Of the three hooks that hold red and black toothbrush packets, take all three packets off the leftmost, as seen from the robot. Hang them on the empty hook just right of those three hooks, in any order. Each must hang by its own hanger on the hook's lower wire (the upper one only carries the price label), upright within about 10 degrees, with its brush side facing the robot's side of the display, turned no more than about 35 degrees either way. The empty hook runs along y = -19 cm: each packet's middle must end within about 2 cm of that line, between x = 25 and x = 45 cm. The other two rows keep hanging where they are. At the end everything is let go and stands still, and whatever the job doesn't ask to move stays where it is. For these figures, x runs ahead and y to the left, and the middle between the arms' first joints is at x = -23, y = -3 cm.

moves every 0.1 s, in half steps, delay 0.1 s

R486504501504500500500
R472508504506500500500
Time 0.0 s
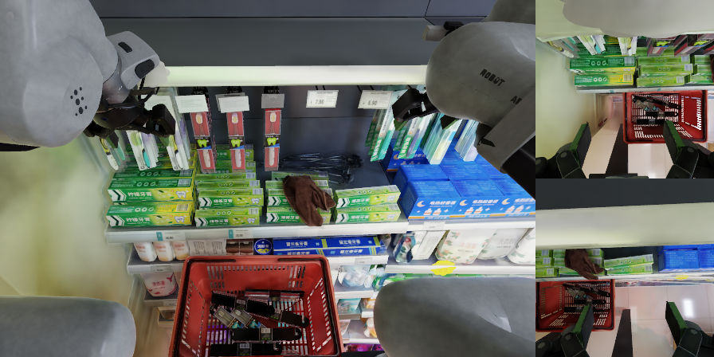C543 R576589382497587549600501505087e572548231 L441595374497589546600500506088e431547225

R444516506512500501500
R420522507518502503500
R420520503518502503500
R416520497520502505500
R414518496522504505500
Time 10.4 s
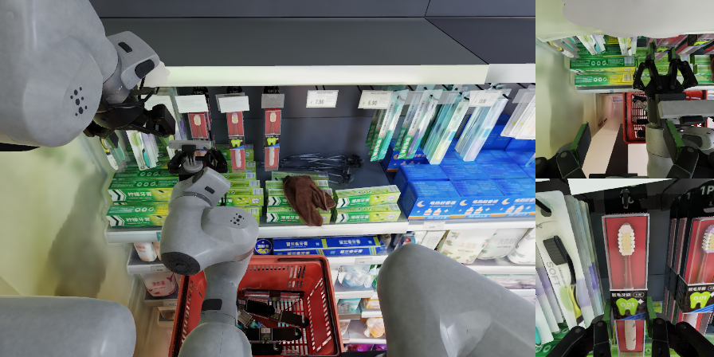C543 R460623412495500600600501505040e503619247 L441595374497589546600500506088e431547225

R530510462
R548528471
R575540485502506498490
R592544494502506500490
R584532499504506500490e517520487
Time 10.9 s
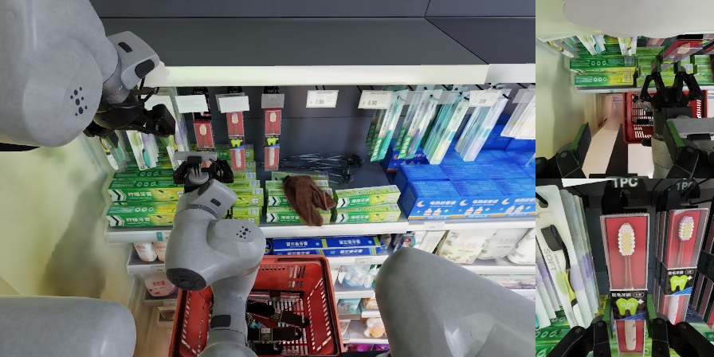C543 R466627407497502600600501503040e508620241 L441595374497589546600500506088e431547225

R586514502504506500490e515514489
R590502504504508500490
R594498502504510498490
R596500500502510498490
R596504498502510500490
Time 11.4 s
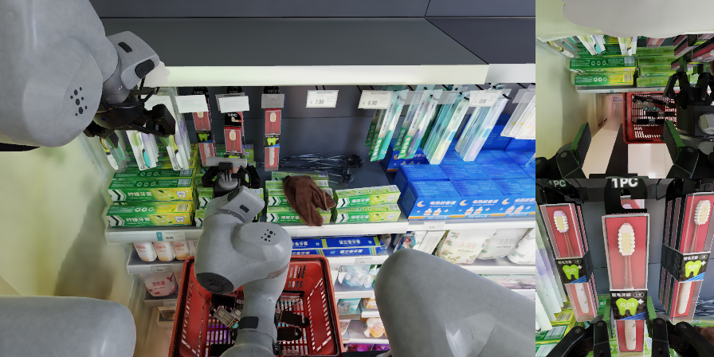C543 R483630408504500600600501496040e509621239 L441595374497589546600500506088e431547225

R596504498500510500490
R598506498500510502490
R598508496498510502490
R586510495498508502490
R582514495496508504490
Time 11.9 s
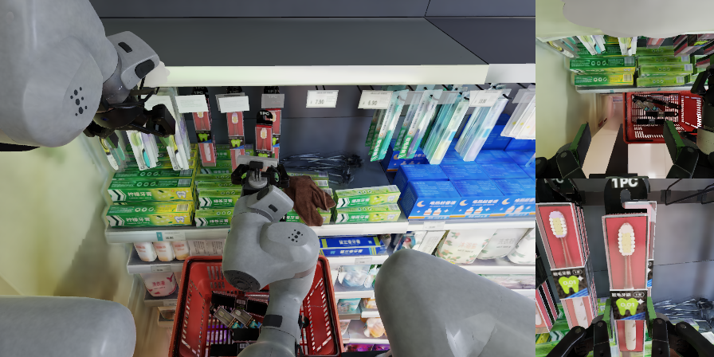C543 R502629409512498599599499488040e510622239 L441595374497589546600500506088e431547225

R580516497496508504490
R582520499494510504490
R582522499494510506490
R558526500492506506490
R550530501492504506490
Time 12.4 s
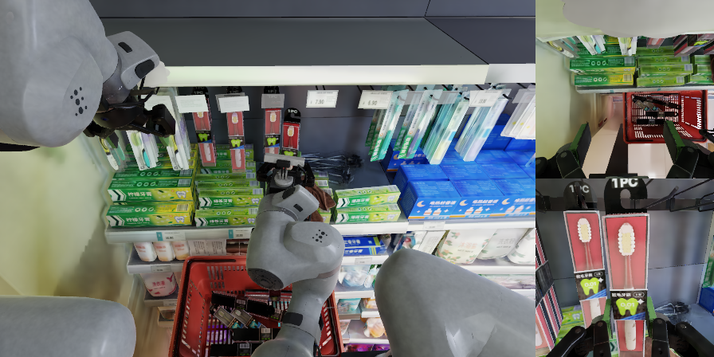C543 R518627409519496598598498481040e510623239 L441595374497589546600500506088e431547225

R542534499491502509490
R536536500491500509490
R532538498491500509490
R528538498491500509490
R524538496491500509490
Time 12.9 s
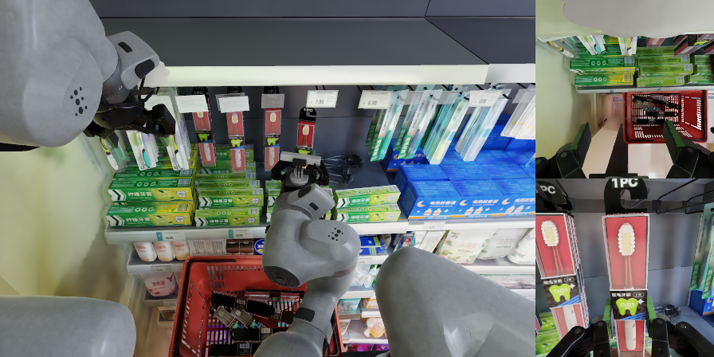C543 R527626410520495598598498479040e508624242 L441595374497589546600500506088e431547225

R520538495491500509490e475458518
R518538495491500509490e473456518
R516542495488500507490
R514550497484502507490
R508550495485502509490
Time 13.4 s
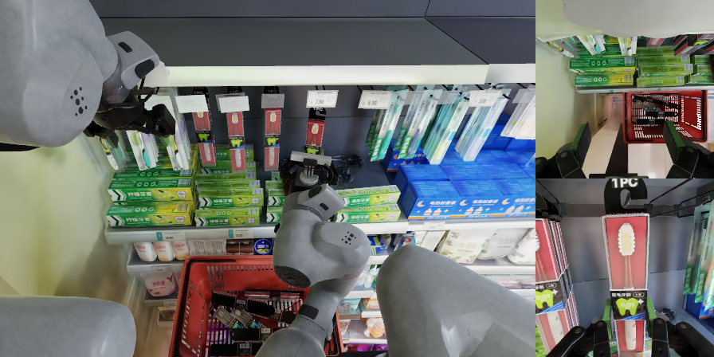C543 R532625410521492598598498479040e506625245 L441595374497589546600500506088e431547225

R501550492485502509490
R495552490483500509490
R491552489483500509490e480438501
R491552489483500509490
R491552489483500509490
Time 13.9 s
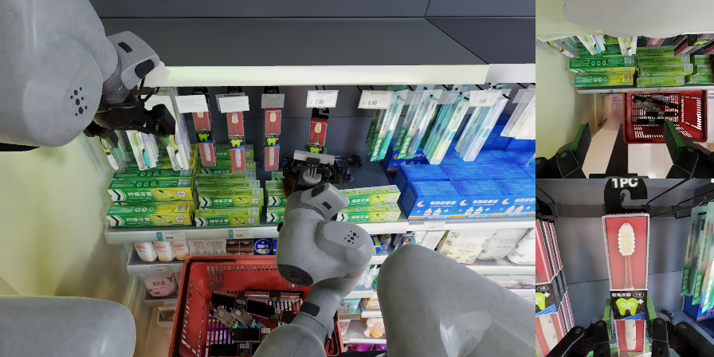C543 R534625411521492597598498478040e505625246 L441595374497589546600500506088e431547225

R491554489483500511490
R487556489483500513490
R485556489483500515490
R481556487483500515490
R483550487483500515490
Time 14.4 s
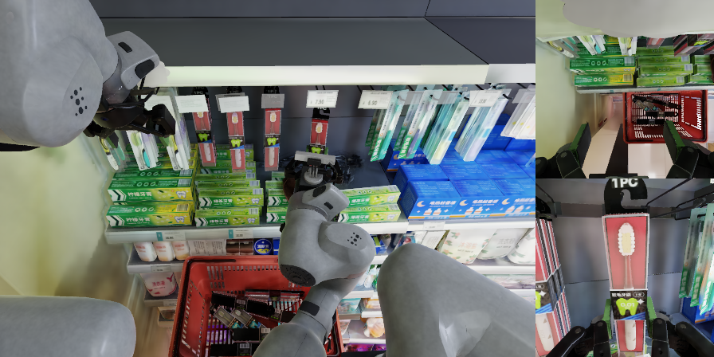C543 R534625411521491597598496479040e505625247 L441595374497589546600500506088e431547225

R489544485483502513490
R495538484485502513490
R497532486487502511490
R499524488489502509490
R499516492492502506490
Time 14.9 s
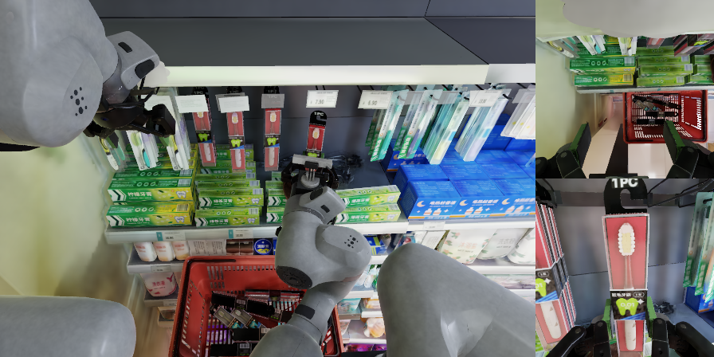C543 R532630410521497598598499479040e504622247 L441595374497589546600500506088e431547225

R502508494496502504490
R502502496
hold
Re500504500
Re502504500
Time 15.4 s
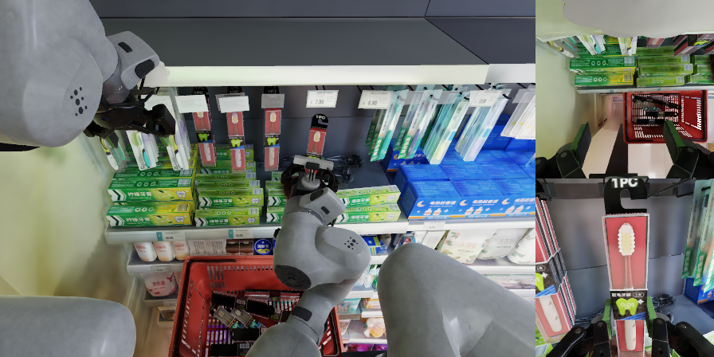C543 R533632409522500598598501478040e503617246 L441595374497589546600500506088e431547225

hold
R496508502
R494508502
R494504502
R496502502
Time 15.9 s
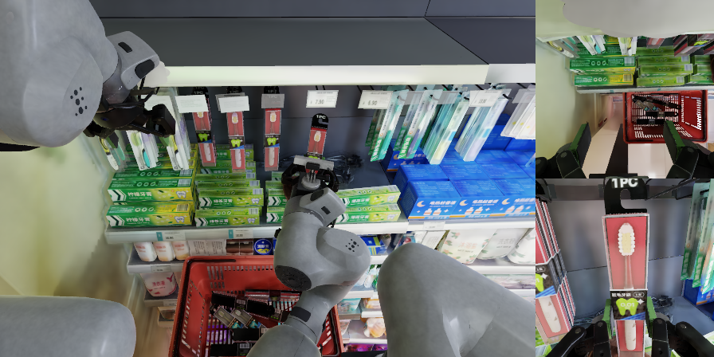C543 R533631409522500598598501478040e503617246 L441595374497589546600500506088e431547225

hold
hold
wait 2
R502490504
R502482506
R501470508
